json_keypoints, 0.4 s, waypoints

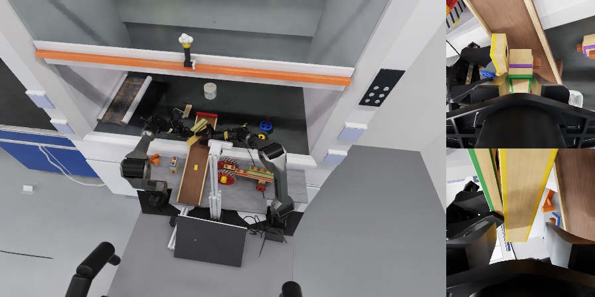R 275 144 116, -9 96 -26, -9 -27 -96, 54. L 288 201 136, 46 -52 -72, 52 82 -26, 31. Camera -461 -101 1108, 57 10 -82, 17 -98 1
{"right": {"points": [285.3, 28.7, 147.7, 278.0, 153.9, 151.3, 271.6, 134.0, 80.8]}, "left": {"points": [232.9, 262.9, 222.2, 301.4, 221.5, 129.1, 274.9, 179.7, 142.3]}}

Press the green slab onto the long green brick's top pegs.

{"right": {"points": [287.7, 10.0, 152.3, 281.9, 135.4, 155.5, 275.8, 115.0, 84.5]}, "left": {"points": [230.4, 261.7, 221.5, 293.1, 212.1, 130.3, 274.4, 183.4, 140.0]}}
